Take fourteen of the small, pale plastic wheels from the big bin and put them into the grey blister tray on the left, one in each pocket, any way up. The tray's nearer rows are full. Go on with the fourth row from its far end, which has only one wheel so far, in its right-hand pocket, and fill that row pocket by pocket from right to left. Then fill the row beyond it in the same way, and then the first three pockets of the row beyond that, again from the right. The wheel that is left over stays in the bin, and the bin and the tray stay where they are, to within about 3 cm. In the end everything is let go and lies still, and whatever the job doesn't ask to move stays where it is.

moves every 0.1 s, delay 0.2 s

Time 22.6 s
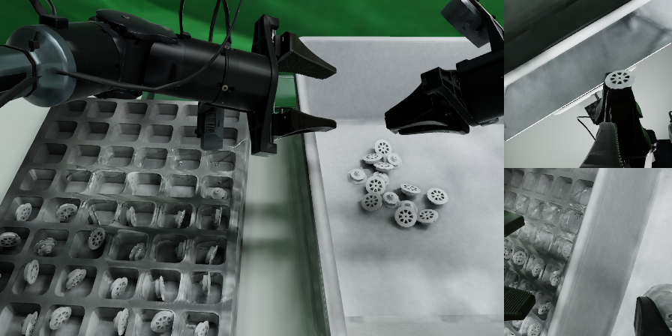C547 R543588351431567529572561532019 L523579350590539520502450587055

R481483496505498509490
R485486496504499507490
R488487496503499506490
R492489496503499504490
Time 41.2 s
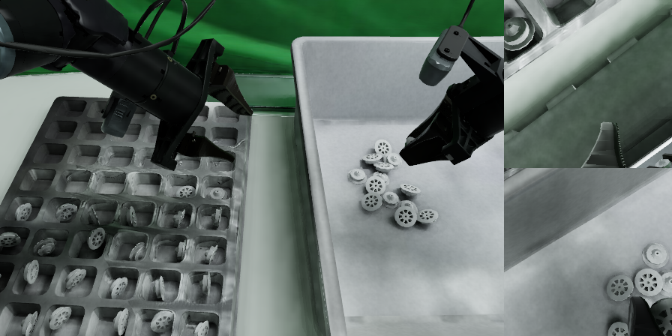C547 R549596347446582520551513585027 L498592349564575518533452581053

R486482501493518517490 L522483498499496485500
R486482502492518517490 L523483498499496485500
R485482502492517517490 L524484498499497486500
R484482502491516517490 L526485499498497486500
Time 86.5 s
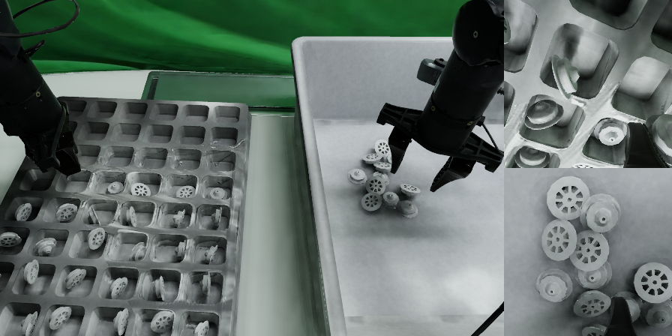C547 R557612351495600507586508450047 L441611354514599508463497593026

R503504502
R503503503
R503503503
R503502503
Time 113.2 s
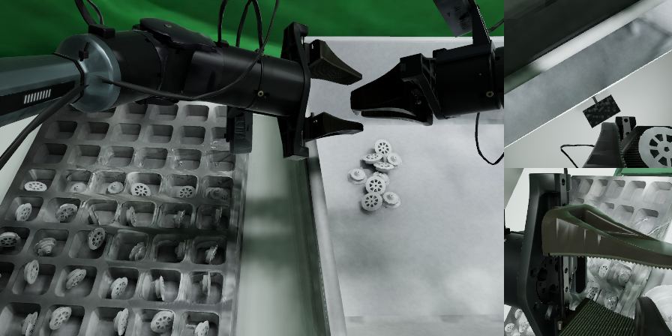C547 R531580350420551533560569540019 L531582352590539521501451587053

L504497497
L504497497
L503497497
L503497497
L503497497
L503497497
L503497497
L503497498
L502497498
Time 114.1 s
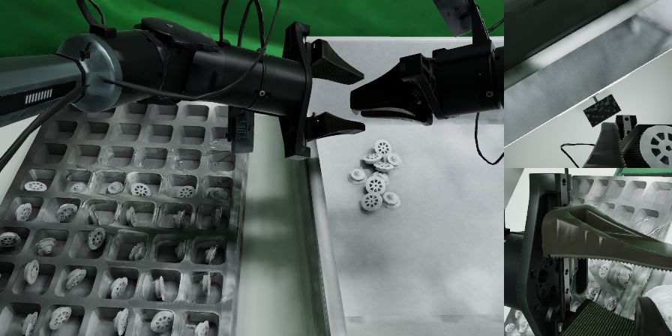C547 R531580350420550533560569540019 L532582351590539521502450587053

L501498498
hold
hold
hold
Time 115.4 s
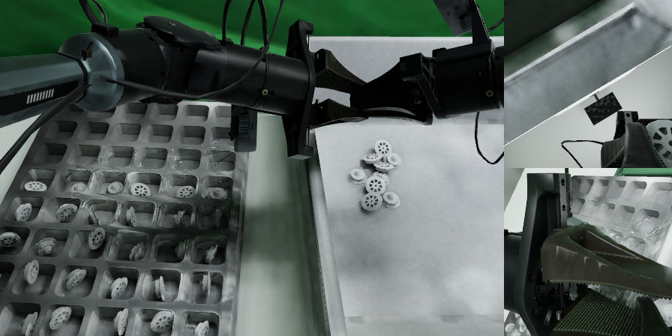C547 R531580350420550533560569540025 L532581351590539520502450586027

R517497495501502497500 L486496497499498500490
R523503493503499491500 L473493498497496502490
R528509493504495485500 L462491500495495504490
R526516493505491481500 L457496504493494506490
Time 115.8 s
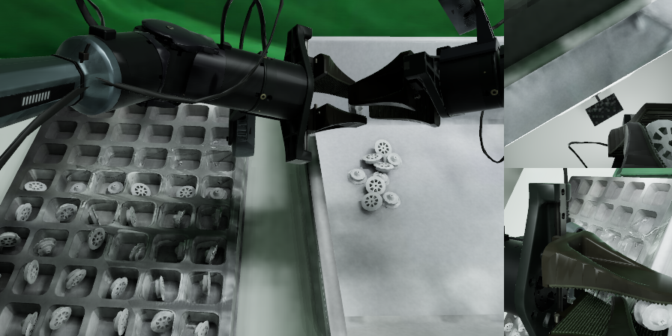C547 R533579350421551534561568540047 L531581349590540520502451587027

R522518494506488479500 L456502506491494508490
R518518496506487479500 L461508508489494510490
R517519498505487479500 L464512508489494510490
R514522498504486480500 L468512510490494510490
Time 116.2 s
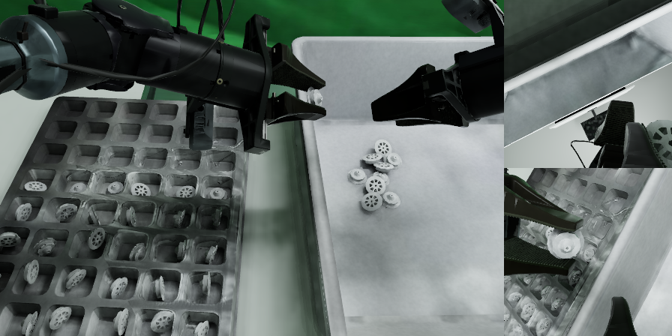C547 R540582348429564530569553550047 L519580351586547521500458591027

R513523498503486480500 L471511512490494510490
R511523498503485480500 L474512513491494511490
R511522498503485480500 L475517514490494511490
R511522498503485480500 L476521514490494512490
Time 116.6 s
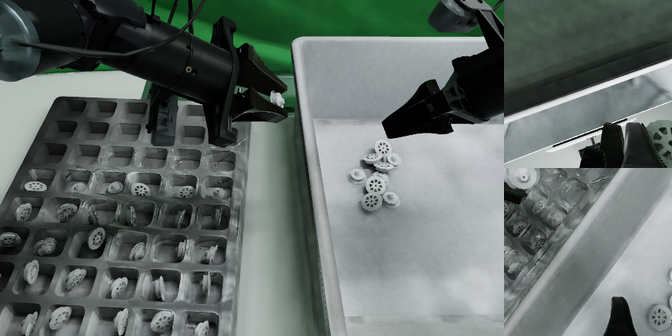C547 R544587348440576525570535563047 L509584353579558520499468595027

R511522498502485480500 L477521514490493512490
R510522499502485480500 L477521513490492512490
R510523499502485480500 L478521512491492512490
R510523499501485480500 L479522512491492511490
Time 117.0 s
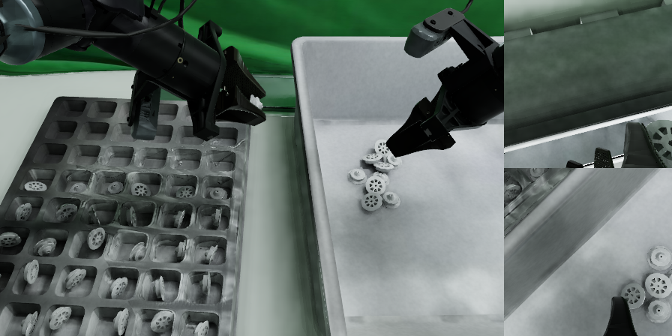C547 R546593348453586519564518575047 L503589357569570518498477597027

R510522500501485480500 L479523512492492512490
R510522500500484480500 L480524512492491512490
R510523500500484480500 L480525511492491512490
R509524500500485480500 L482527510492491511490
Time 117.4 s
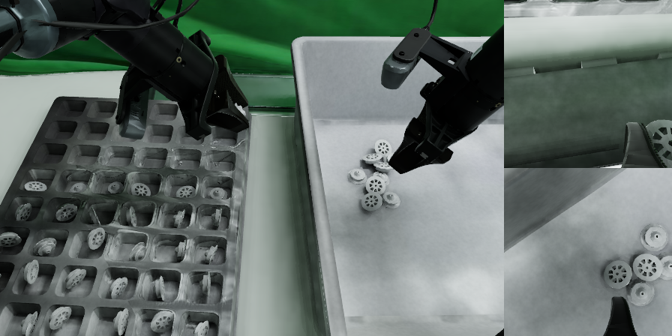C547 R548599347469594514553504585047 L498595360559580516493486599027

R508523500499486482500 L484526508493492510490
R507518500499489486500 L488521506495494508490
R507516500499492489500 L492518505496495507490
R507514501499493490500 L495515503496497505490
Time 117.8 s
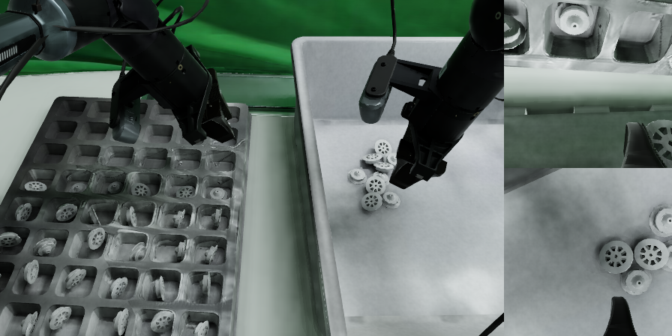C547 R549605347485598510538496592047 L493603363547587513487492599027

R506513501499494491500 L496514502497497504490
R505511501499495493500 L497512502497498503490
R504511500499497495500 L497510502498498503490
R504511500498498497500 L498508502
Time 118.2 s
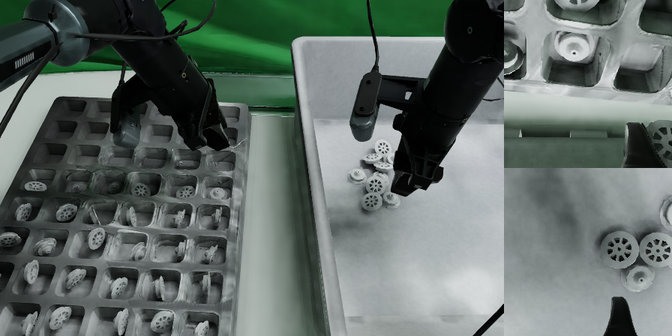C547 R550609347493599509531494595047 L491608363542590511484495599027

R504512500498499497500 L498508501
R504512501498500497500 L498507502
R504509501 L498506502
R504506501 L498505502
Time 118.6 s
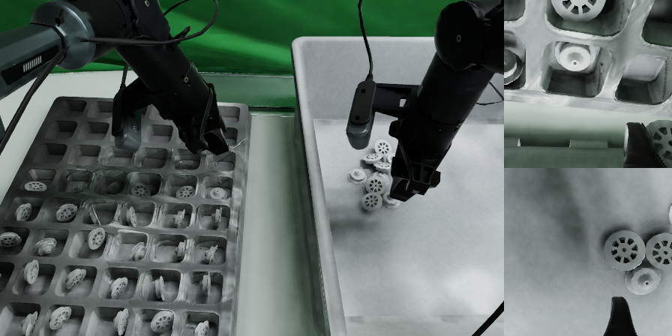C547 R550611347495600507529495596047 L491610363541591510484496599027

R503504500 L498505501
R503503500 L498504501
R503503500 L498504501
R502502500 L498505501
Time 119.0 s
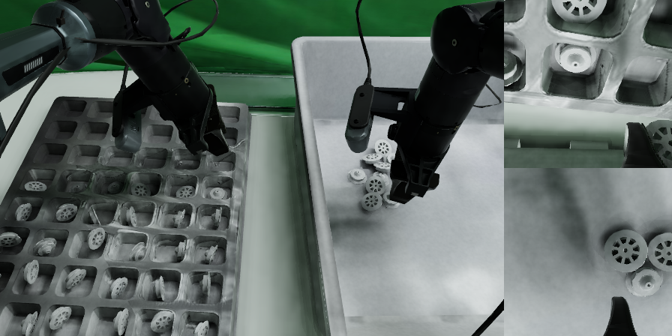C547 R550612348496600506528495596047 L491610363541591510484496599027

R502502500 L498504501
R502502500 L498504501
R502503500 L498504501
R502503500 L498505501
R502502500 L498505501
R502501500 L498504501
R502501499 L498504501
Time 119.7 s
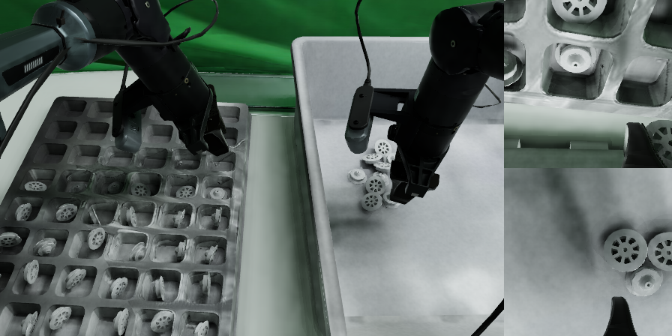C547 R550613348496600506528495596047 L491610363541591510484496599027

R502501499 L498504500
R502502499 L498504501
R502501499 L498503501
R502501499 L498503501
R502501499 L498503501
R502501499 L498503501
R502502499 L498503501
R501501499 L499503501
R501501499 L499503500
L499502501
L499502501
L499502501
L499502501
L499502501
L499502501
L499502501
L499502501
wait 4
R500507500500501500485 L500505501
R500512500500503501485 L500509501
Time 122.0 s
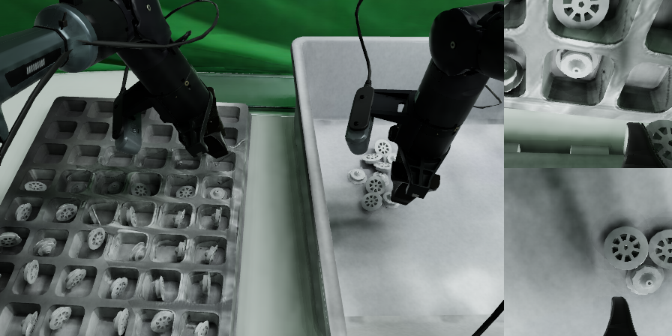C547 R551613347497600506529495596047 L491611363540591509483497599027

R499514501500504501493 L501511501
R498513503501504501500 L501510501
R498512504501503501500 L502508501
R498511504501503501500 L502507500
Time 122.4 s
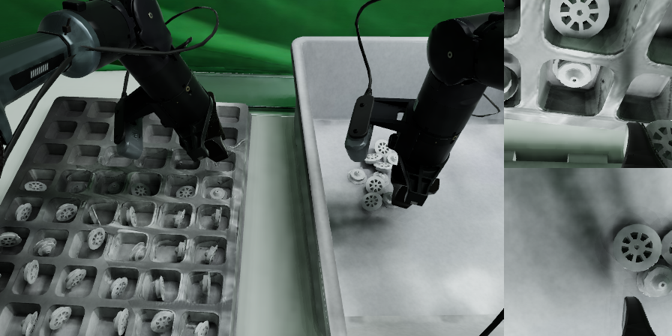C547 R551616346498600504531497595033 L490614363540591510482497598027

R498510503501503501500 L502506500
R498510503501503501500 L502506500
R498508503 L503505500
R498505503 L503503500
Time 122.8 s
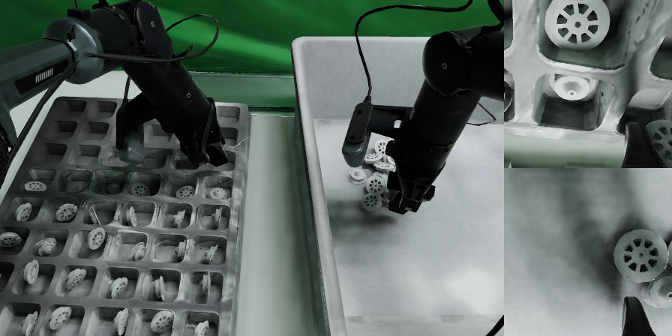C547 R551619346498600504534497594033 L490616364539591510482497598027

R498503503 L503501500
R497502503 L503499499
R498501503 L503499499
R498501503 L503499499
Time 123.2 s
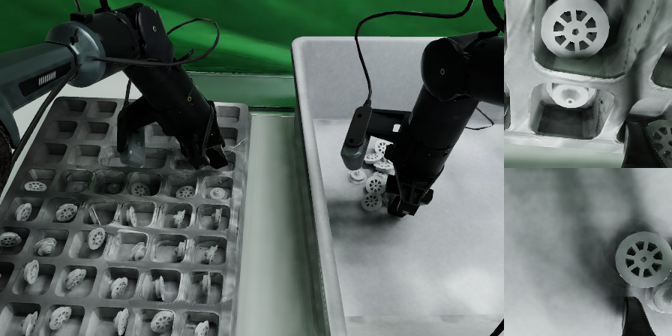C547 R551621346498600504535497593033 L490618364539592510482497598027

R498501503 L503499499
R498501503 L503498499
R498501503 L503498499
R498501503 L503498499
R498501502 L503498499
L503498499
L503499499
L502498499
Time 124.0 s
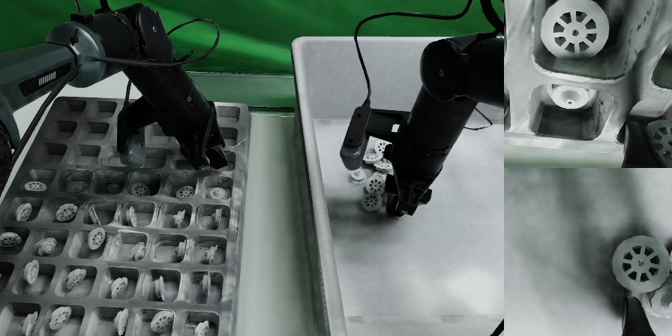C547 R551621347498600505535496593033 L490618364539592510482497598027

L502499500
hold
L501498500
R500499501501500500474 L501499500499500499514
R499499502501500500474 L501499500499500499511
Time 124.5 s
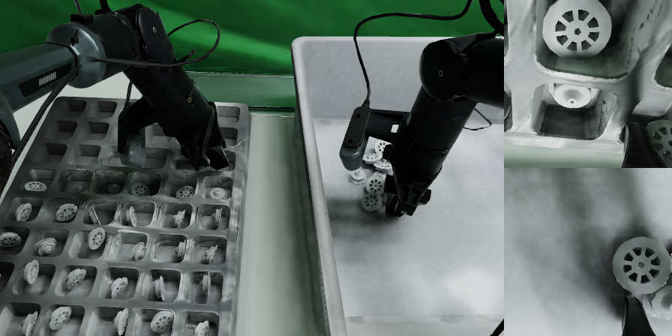C547 R551621347497600505535496593033 L490618364539591510483497598027

R499500501500500500487 L501499500500500499508
R500500501500500500489
R500499501500500500489
R500499501500500500489
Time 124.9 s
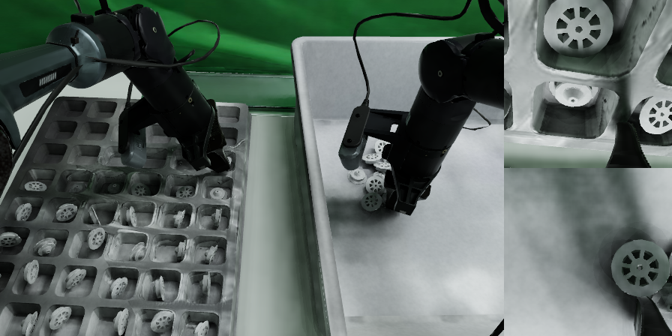C547 R551621347497600505535496593019 L491618364540591509483497598037

hold
R500490500502501502490 L500492500501500499517
R500480499503502504490 L501485500502500499517
R499472498503507509490 L503474499505502495508
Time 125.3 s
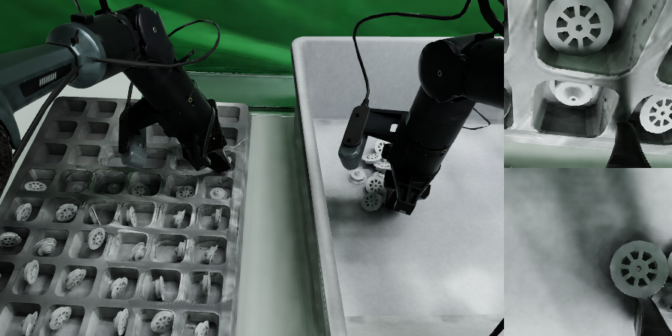C547 R551621347497600506535496593019 L491618364540591509483497598041

R497466498503512514490 L505464498507504492500
R497467497502515518490 L508462496508505489500
R497470497501516519490 L509463496509505488500
R495472497500516520490 L509467495509505488500
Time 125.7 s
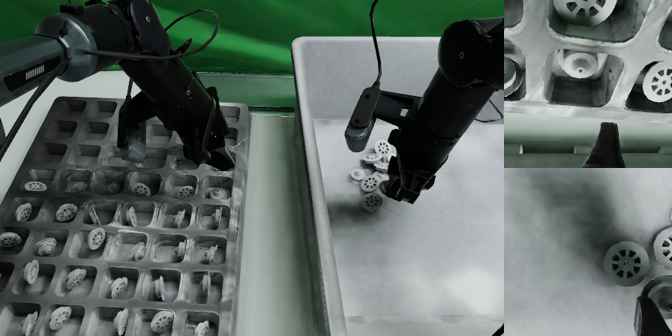C547 R549614347488599509543497590019 L493611362545588511486495599053

R494472498500516520490 L511469495509506488500
R493473498499516520490 L512470494509506488500
R493473499499516520490 L513471493509506488500
R493473499499516520490 L514472492509505488500
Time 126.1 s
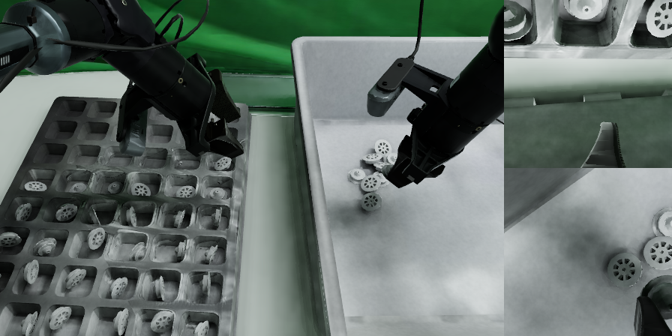C547 R548606347470595512557508582019 L497602360558580514491488599053

R493473499499516520490 L515473491510505488500
R492473499499515520490 L517474490510505488500
R491474499498515520490 L517474490510505488500
R490473499498514521490 L520474489511504488500
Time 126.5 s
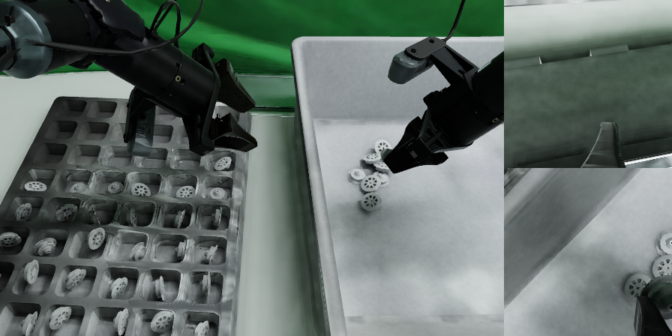C547 R545599346453587516567523570019 L501595357569571517496481598053

R489473500497514521490 L523475488511505488500
R488472500497514521490 L526475489512505489500
R487472501497514521490 L528476489512505489500
R485471502497513521490 L530477491512505490500
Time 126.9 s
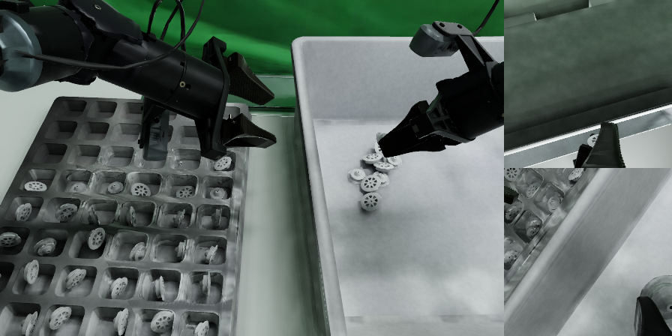C547 R542592346438576522571541558019 L508589353578559520497472596053

R483471503497512522490 L533478492512505490500
R484474504498510519490 L533481495511504491500
R487479504499507514490 L531485497510504492500
R490484503500505510490 L526490499508503494500
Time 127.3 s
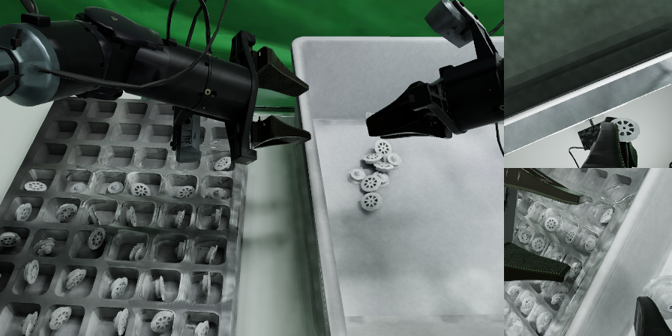C547 R536586347426562528567559546019 L518584350585548522499461592053

R492487501500503507490 L519494500505503496500
R493490500500502505490 L516496502504502497500
R493491500500501504490 L514495503503502498500
R494492499500500504490 L514496503503502498500
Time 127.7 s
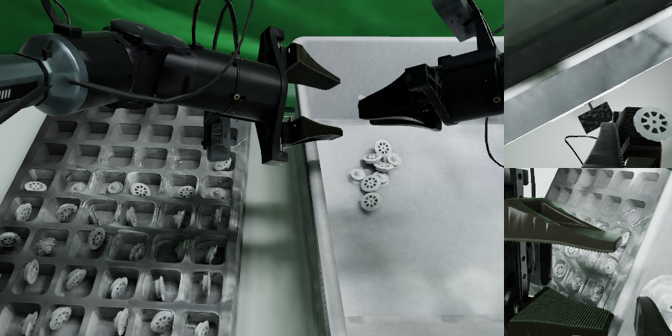C547 R534582349423555532563566540019 L525582349588541522499454589053

R495493500500500504490 L513496503502502499500
R495493500501500504490 L511496502502502499500
R496495500 L510497502
R497496499 L510498502502502499500
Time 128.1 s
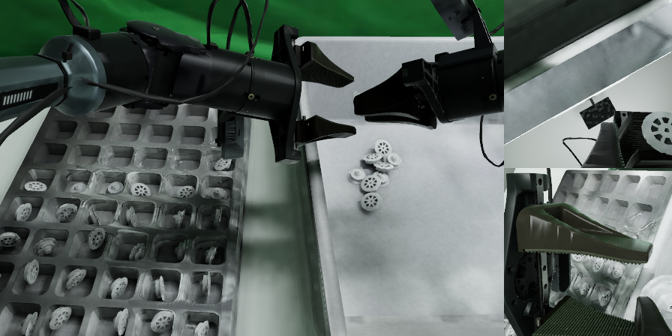C547 R533581349421552533562568539019 L529581350589540522500452588053

R498497499 L509498502
R498498499 L506497502
R498498499 L504497501
R498498499 L503497501
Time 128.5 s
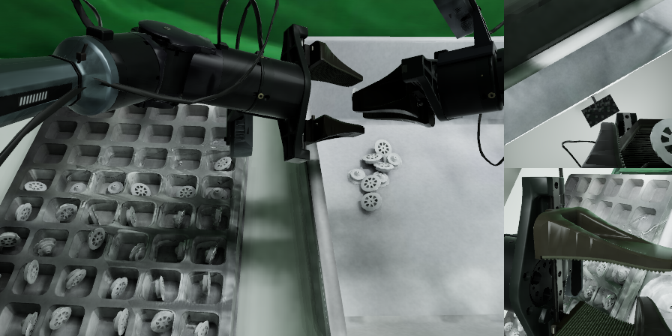C547 R532580350421551533561569539019 L531582351590539521501451587053

R498498499 L503497500
R499498499 L503497501
L503496500
L503496501
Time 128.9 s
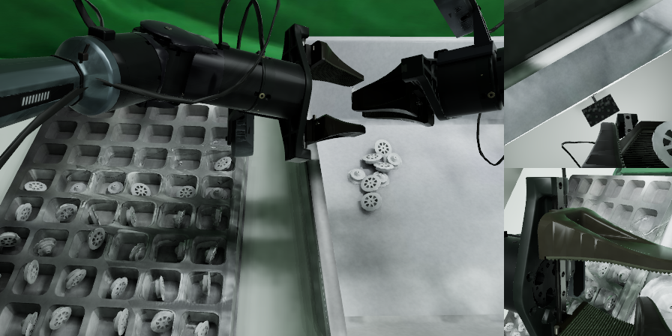C547 R532580350420551533560569540019 L531582351590539521501451587053

L503497500
L503497500
L502497500
L502497501
L502497501
L502497501
L502497501
L502497500
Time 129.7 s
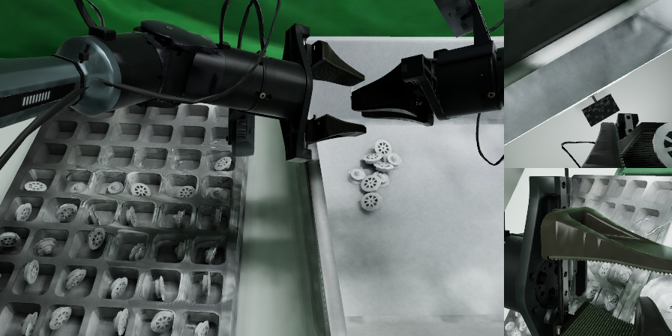C547 R532580350420550533560569540019 L532582351590539521501451587053

L502498500
R500500499500500500508 L502498500500501500460
R500501499 L502497500500501500460
L502498500500501500468
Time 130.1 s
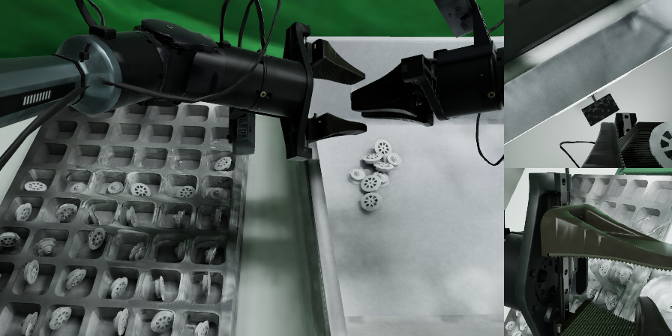C547 R532580349420550533560569540019 L532581351590538521501451587046

L502499498500501500481
L502499497500501500481
L502500497500501500481
L502500497
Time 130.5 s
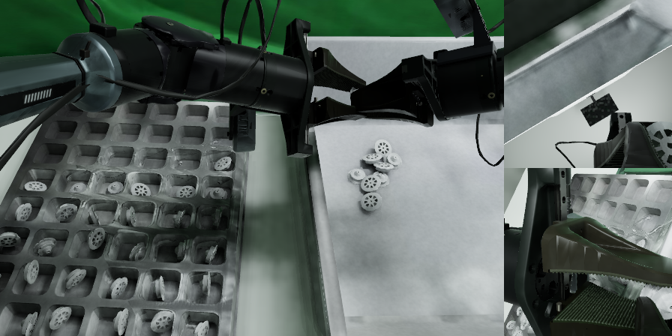C547 R531580349420550532560569540019 L532581352590538522500450587027

L502500498
L502500498
L501499498
L501499498
L502499498
L501499498
L501499498
L501499498
R500499500500501499529 L501498498
R501499500500501499529 L501498497
R508498497498503499517 L493496496499500500490
R516496495497505499500 L486494495498498500490
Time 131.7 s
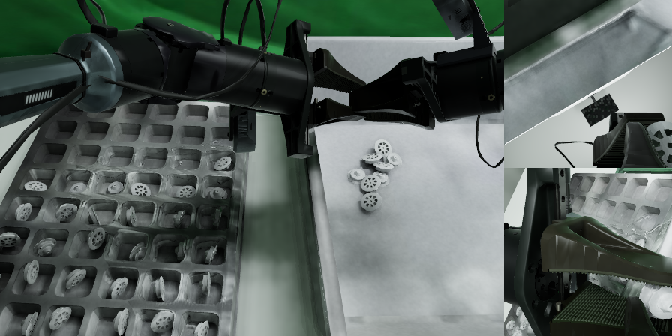C547 R531580349420550532560570540039 L532581352590538522500450587027

R518501493491507497500 L472493496496496502490
R520507495486508495500 L461491498495495504490
R514507496487506495500 L466492499496496504490
R511509497486506494500 L465498499494497505490
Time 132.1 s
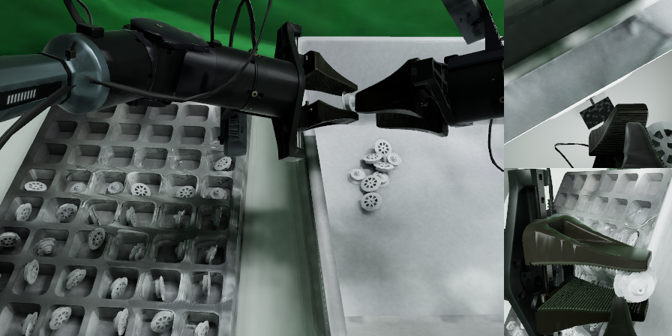C547 R535581347422554533563571533048 L528581351589540523499452588027

R509509498485506493500 L462503500491497507490
R506507499487505495500 L470503498492498506490
R505511499485506494500 L468506502491496507490
R504516499483507492500 L466508504491496509490
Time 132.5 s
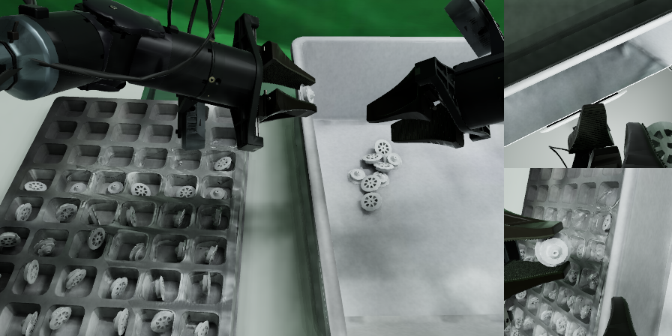C547 R539584346429563530569570516048 L516581353585547525496459591027

R504519499481510489500 L464509506489495510490
R504520499481511488500 L463510508489494511490
R505520499482512487500 L465512509489494512490
R505519499483513486500 L467516509489494512490
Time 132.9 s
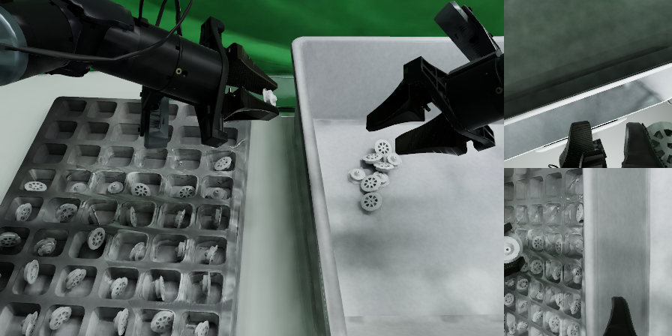C547 R540589346437574523576565497048 L506584355578557524495468594027

R505519500484515486500 L468520510488493513490
R505519501485516485500 L468522510488492513490
R505519501487517484500 L469523509488492513490
R505519502488517484500 L469523508489491513490
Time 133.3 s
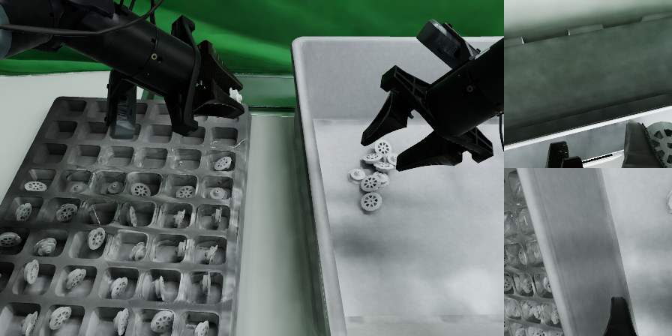C547 R540595345451586516582551475048 L496588359569569523491477597027

R505520502490518483500 L470524508489491513490
R506520502492518483500 L471526508489491513490
R506520503494518483500 L474528507489492512490
R506518503496516484500 L477528505490492511490
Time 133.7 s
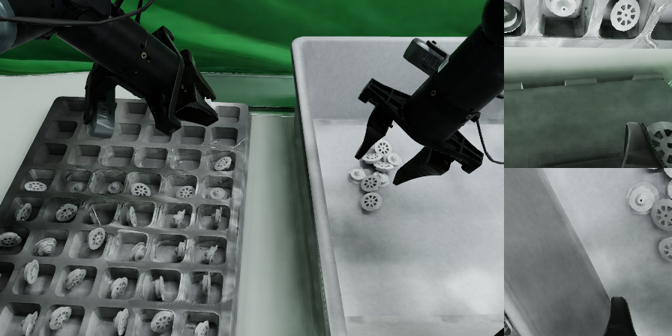C547 R541601345469594512582533454048 L487595362557580521484485598027

R505515504497513487500 L481523503491494509490
R504513504498511490500 L485520502493495507490
R504511504499509492500 L488517501494496506490
R504510503499507493500 L490515500495497505490
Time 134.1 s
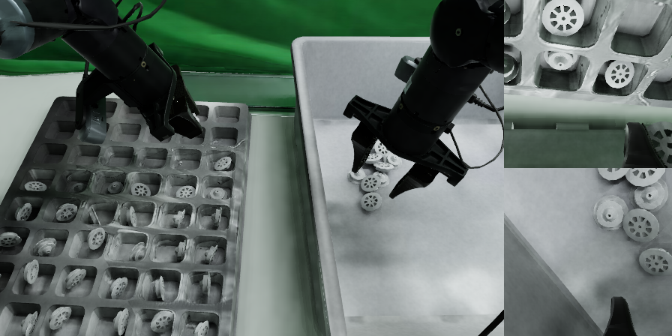C547 R541607345486598510578518440048 L482603364547587517478493597027

R503508503499506493500 L491513500495498504490
R503505503500504495500 L493508499496499503490
R503505504500503496500 L494507499497499503490
R503507504499502497500 L494506498497499502490
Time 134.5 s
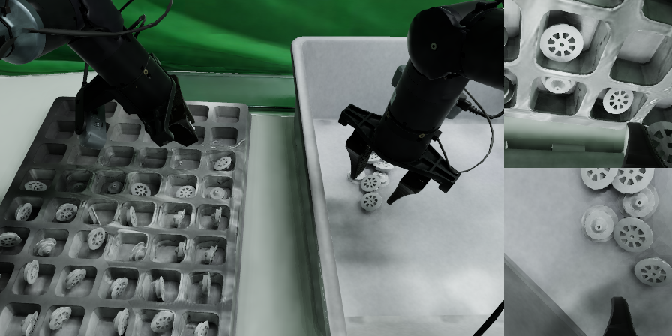C547 R542610345493599509575512435048 L480607365543589514476496597027

R502509504499501497500 L494507499497499502490
R502509503498501497500 L494508499497499502490
R502506503 L495506498498499502490
R502503503 L495504498
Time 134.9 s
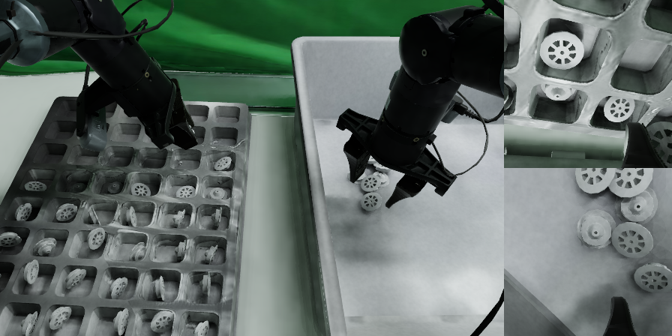C547 R542612345495600508574509434048 L480609365542590513476497597027

R502500503 L495502498
R502500503 L494502498
R502500502 L494502498
R503500502 L494503498
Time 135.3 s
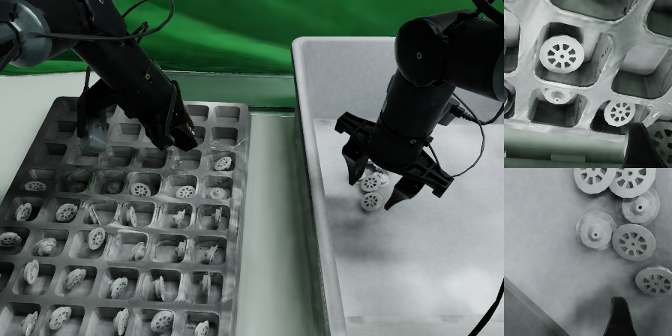C547 R542613345495600507574508433048 L480610365542590513476497597027

R503501502 L495502498
R503501503 L495502498
R503500502 L495502498
R503500502 L494502498
R503500503 L494502499
R503501502 L494502499
R502500502 L495502498
R503507503499501498491 L495508498
R503512503498501498491 L494512498
R503515503498501497495 L494515498
R503513503498501498500 L494515498
R503511504 L495514499
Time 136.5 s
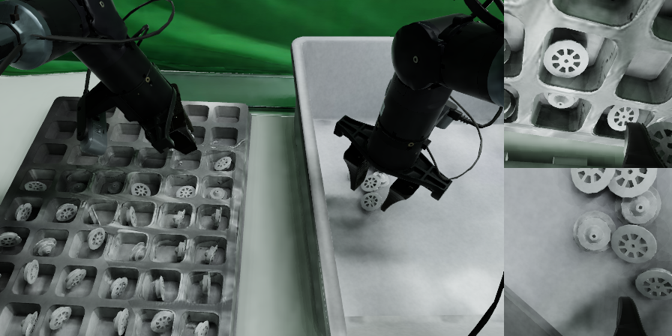C547 R542615345496600505574507433040 L480611364541590512476499597027

R503509505499501498500 L495512499
R502509504 L496512500
R502510505499501498500 L496511499
R502508505 L496510499
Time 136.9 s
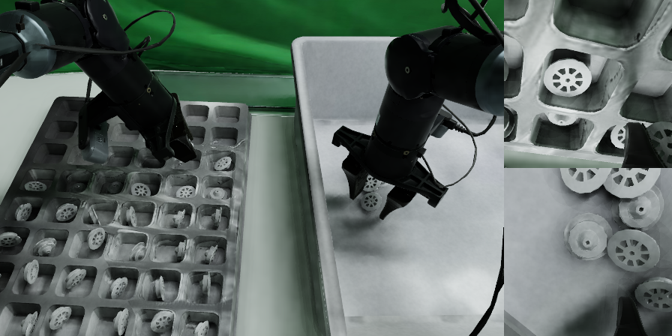C547 R542619344497600502574504433039 L479614364540591512476498597027

R501505505 L496507499
R501502505 L496505500
R502500505 L497504500
R502500505 L497503499
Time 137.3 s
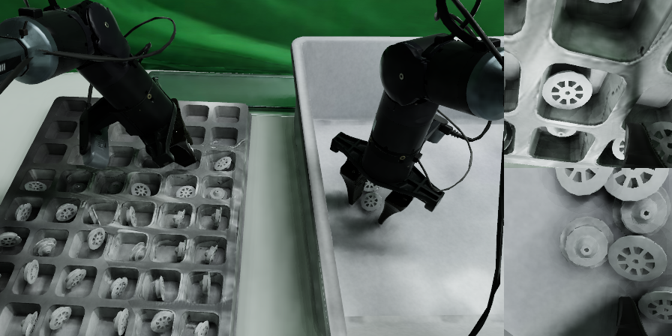C547 R542621344498600501574502433039 L479616364540591512476498597027

R502500504 L497503499
R502500504 L497503500
R502500505 L497503500
R502500504 L497503499
R502500504 L497502500
R502500504 L497502500
R502500504 L497502500
R502500504 L497502499
R502500504 L497502500
R502500504 L497502499
R501500504 L498502499
R501500503 L498502499
R501501502 L498502499
L498502499
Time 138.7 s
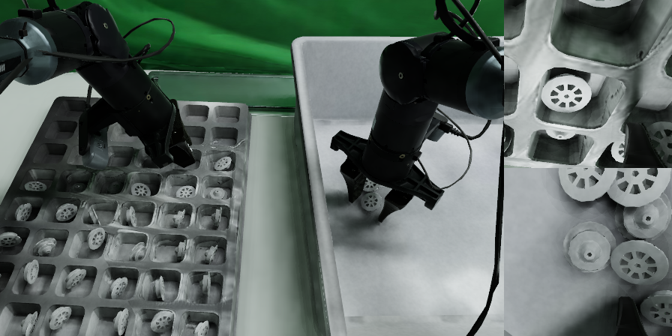C547 R542621345498600502574502433039 L478617364540591511476498597027

L498502500
hold
hold
R501500501500500500468 L500500500500500500514
